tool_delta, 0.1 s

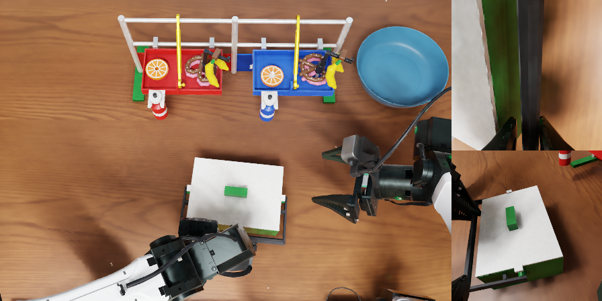R 170 746 212, -88 44 19, 29 19 94, 88. L -50 839 128, 5 89 45, -10 46 -88, 15. Camera 901, -1 94 33, 100 1 0

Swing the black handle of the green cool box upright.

R500500500500500500499 L501497495500500500495
